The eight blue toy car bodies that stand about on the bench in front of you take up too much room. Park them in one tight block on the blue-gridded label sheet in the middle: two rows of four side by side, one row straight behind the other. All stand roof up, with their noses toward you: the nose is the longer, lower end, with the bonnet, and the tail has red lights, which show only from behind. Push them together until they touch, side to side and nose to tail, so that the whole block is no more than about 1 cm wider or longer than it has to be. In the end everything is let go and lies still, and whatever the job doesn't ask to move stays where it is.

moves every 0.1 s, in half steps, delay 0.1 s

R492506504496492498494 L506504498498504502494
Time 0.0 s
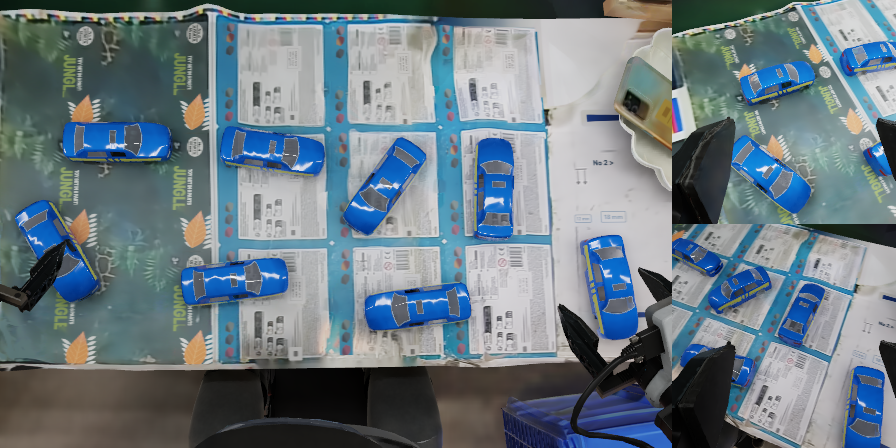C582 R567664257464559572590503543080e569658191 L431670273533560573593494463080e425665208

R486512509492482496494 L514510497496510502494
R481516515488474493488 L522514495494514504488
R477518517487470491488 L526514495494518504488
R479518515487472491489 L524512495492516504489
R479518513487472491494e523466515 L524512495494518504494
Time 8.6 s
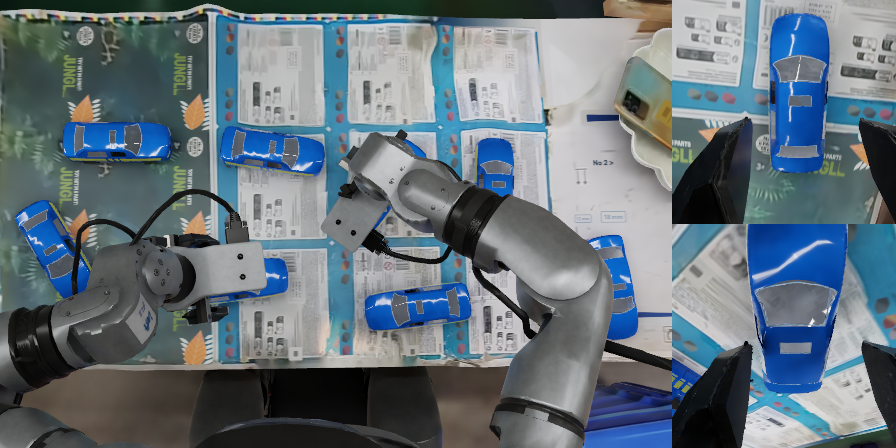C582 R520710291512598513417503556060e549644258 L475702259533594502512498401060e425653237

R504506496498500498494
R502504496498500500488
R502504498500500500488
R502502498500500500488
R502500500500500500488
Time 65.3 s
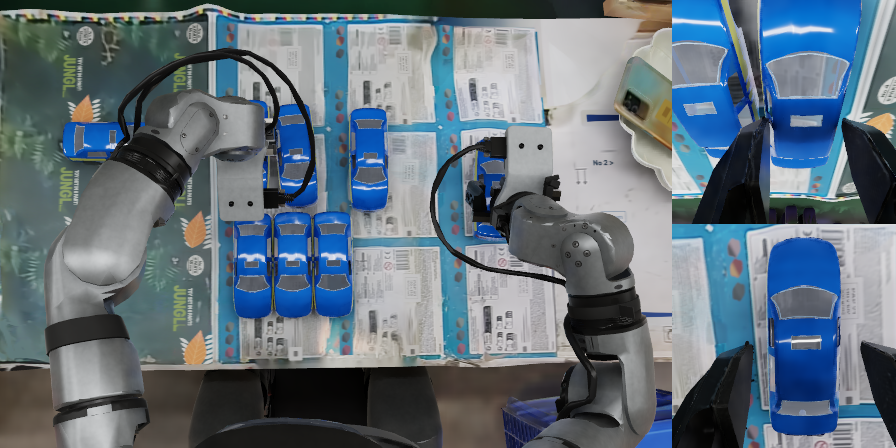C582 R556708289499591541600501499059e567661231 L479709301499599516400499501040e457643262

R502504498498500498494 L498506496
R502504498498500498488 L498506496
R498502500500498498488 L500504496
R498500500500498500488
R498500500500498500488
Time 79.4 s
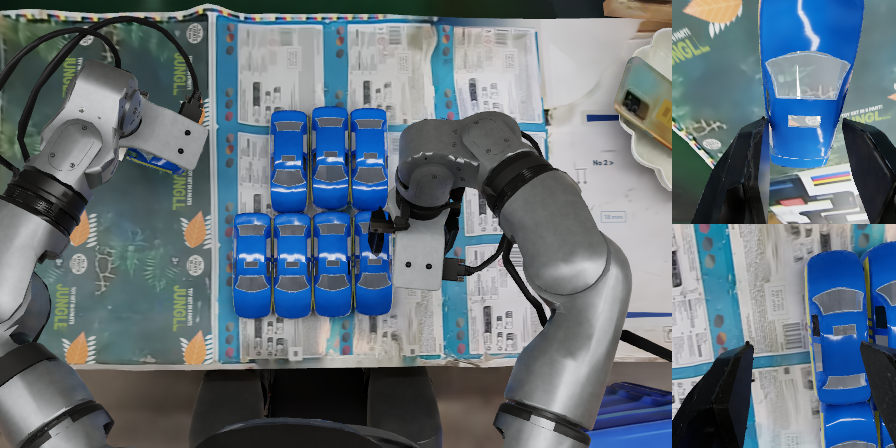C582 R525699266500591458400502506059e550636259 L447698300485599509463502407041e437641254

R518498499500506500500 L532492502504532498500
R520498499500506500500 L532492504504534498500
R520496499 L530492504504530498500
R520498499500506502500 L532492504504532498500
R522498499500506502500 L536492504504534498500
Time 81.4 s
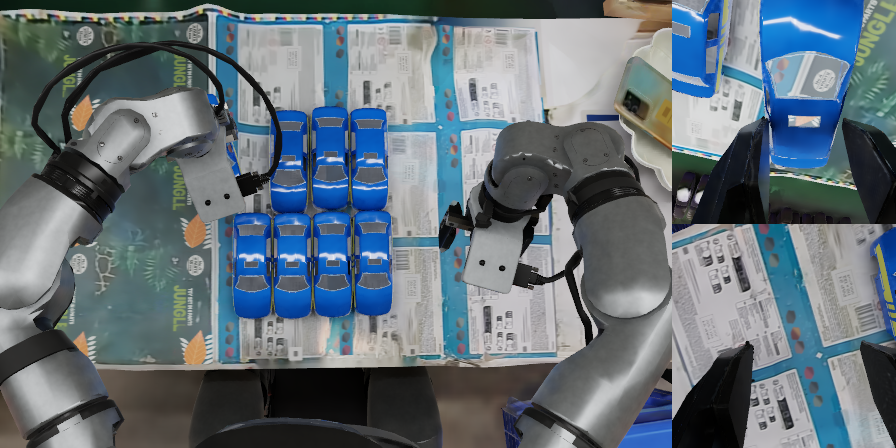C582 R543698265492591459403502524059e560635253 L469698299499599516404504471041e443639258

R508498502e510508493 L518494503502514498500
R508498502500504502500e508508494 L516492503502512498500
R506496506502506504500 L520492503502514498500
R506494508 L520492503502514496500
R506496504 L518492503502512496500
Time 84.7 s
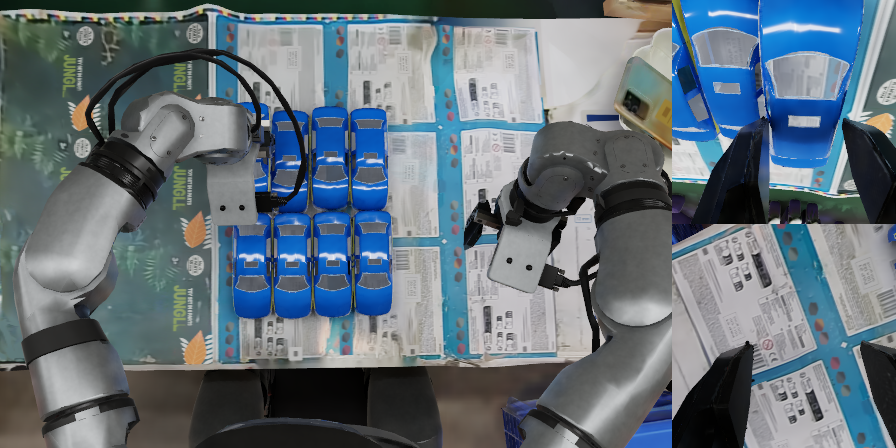C582 R549697265489591459405502531059e562636252 L479706299507599515400507501041e451642261

L494524500
L498516496
L502510494
L506508492
L506508492
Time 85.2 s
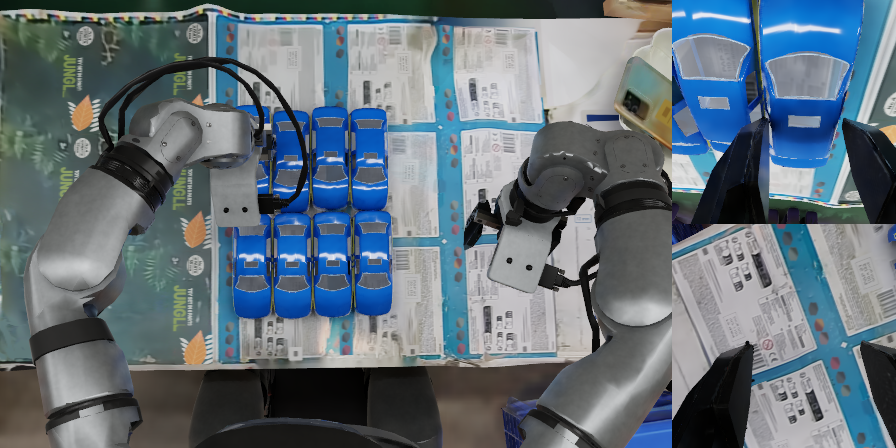C582 R549697265489591459405502531059e562636252 L480709299506598517400506500041e452644261

L507506490
L506506492
L506504494
L500506496498500502514
L500506496
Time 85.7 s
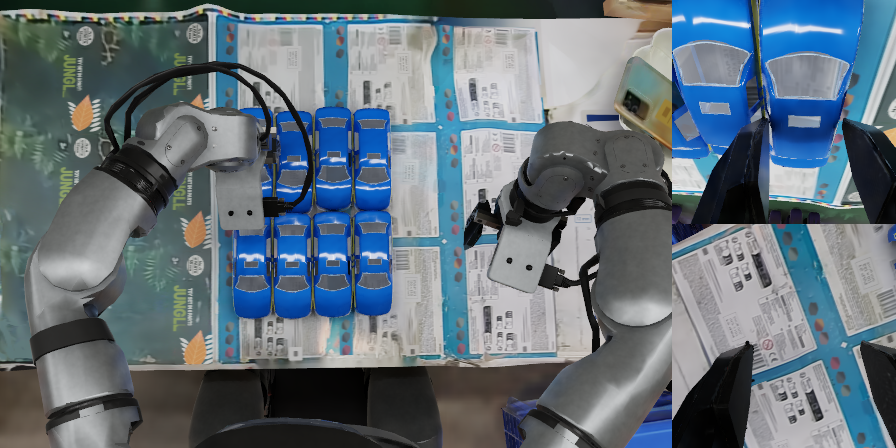C582 R549697265488591459405502531059e562636252 L481710298506598517400506501042e452644261

L500506496498500500496
L496504496498500500491
L498504496498500500495
L498504496
L498504498
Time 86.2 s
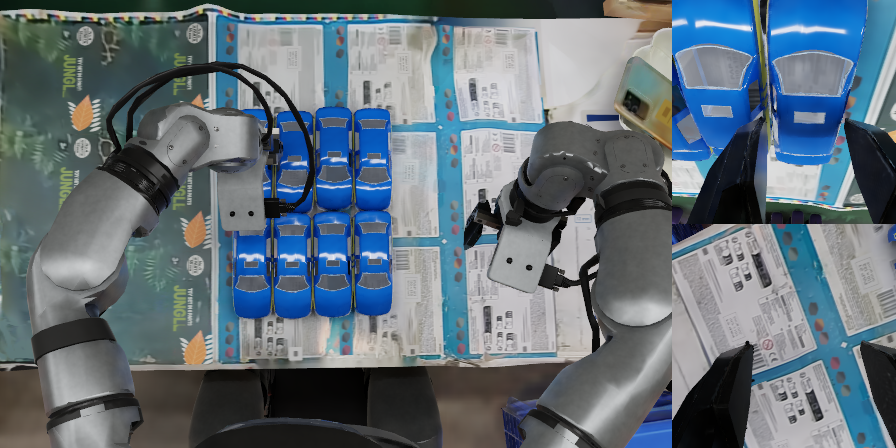C582 R549697265488591459405502531059e562636252 L481710298506599516400506501043e452644261

hold
L498490500
L500476500
L502458500
L504444502
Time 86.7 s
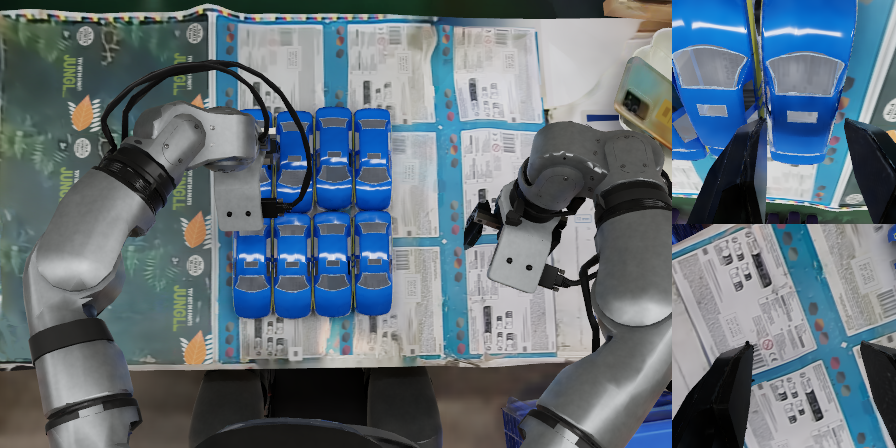C582 R549697265488591459405502531059e562636252 L480708298505599515400505500043e451644260

L486444501502496500500
L466450500502490502500
L444468499500482502516
L434482502500478502516
L438492503500478502510
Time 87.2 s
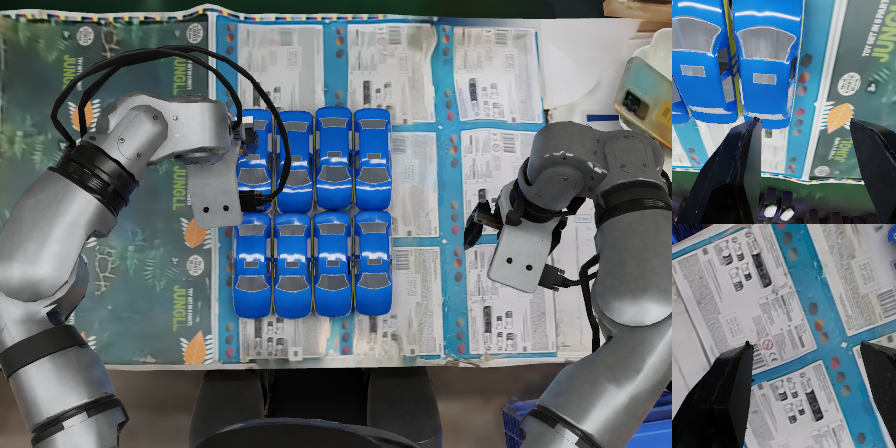C582 R549697265488591459405502531059e562636252 L472699298502599516400503492053e445639259

L434498502500478504500
L438498501500480504500
L440498501500482502500
L456498500500486502500e481508487
L464500500500488502500e485510489
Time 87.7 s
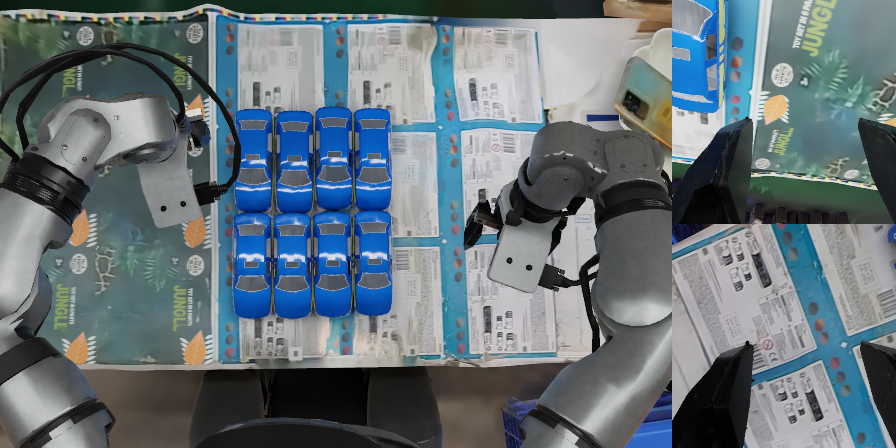C582 R549697265488591459405502531059e562636252 L458699297497599515403500477059e438638255

L468496506502490502500
L468494508504490504500
L472496504502492502500
L478498503502494502500
L480498503500494502500
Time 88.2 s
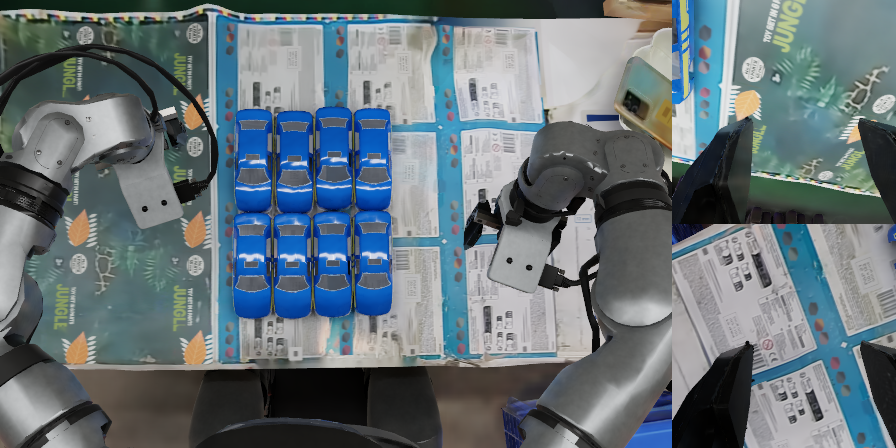C582 R549697265488591459405502531059e562636252 L452699297495599514404500470059e436639254

L480498503
L480498503500494502500
L480498503
L486498503
L490498501
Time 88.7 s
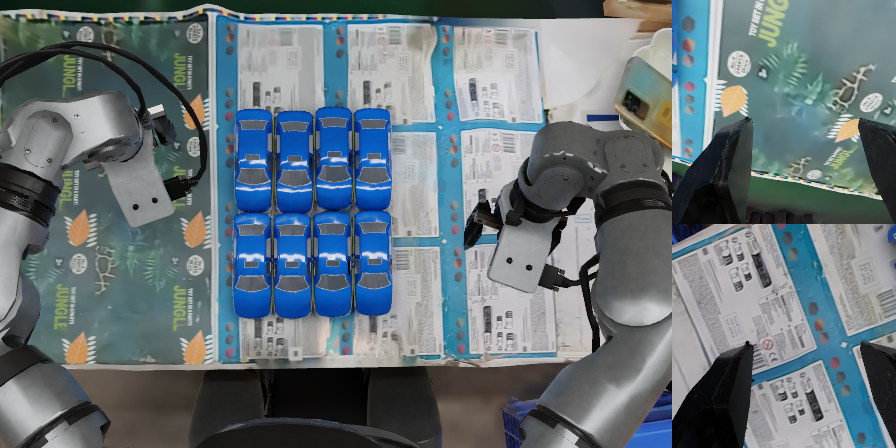C582 R549697265488591459405502531059e562636252 L449699297494599514405499468059e436639254

L494498502
L494498502
L496500502
hold
hold
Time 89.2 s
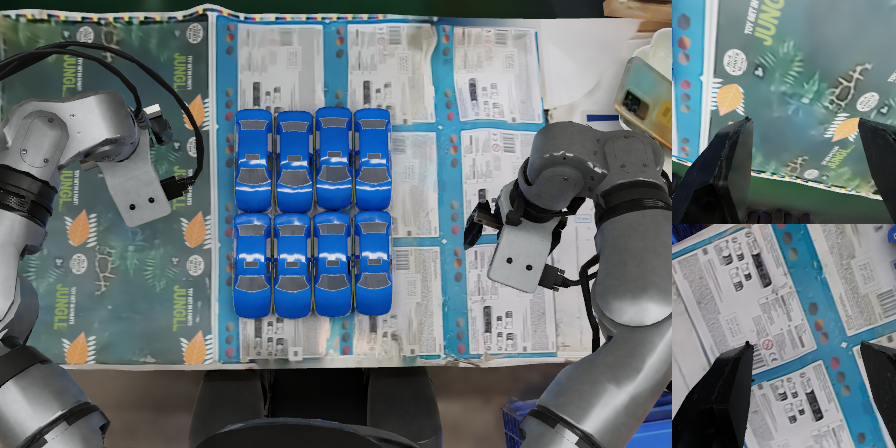C582 R549697265488591459405502531059e562636252 L449699297494599514406499467059e435639253

hold
hold
hold
hold
hold
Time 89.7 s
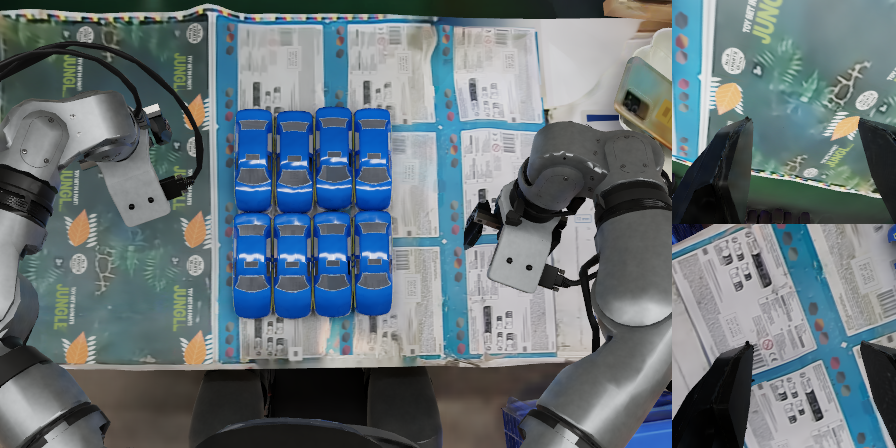C582 R549697265488591459405502531059e562636252 L448699297493599514406498467059e435639253

hold
hold
hold
hold
hold
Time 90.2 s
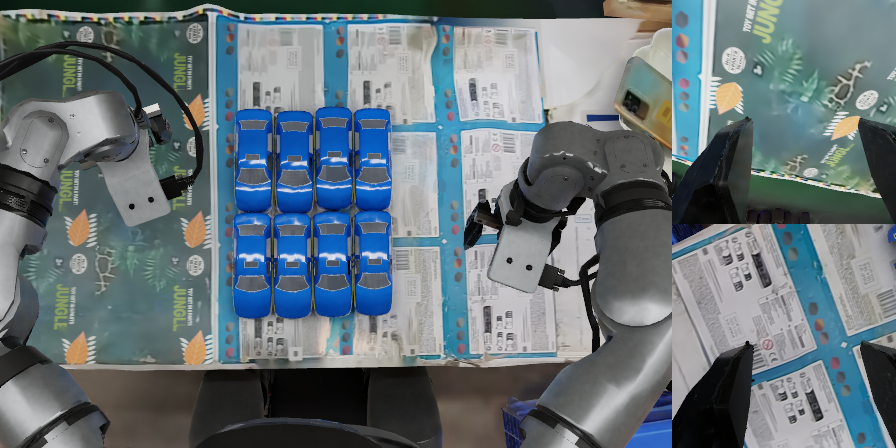C582 R549697265488591459405502531059e562636252 L448699297493599514406498467059e435639253

done
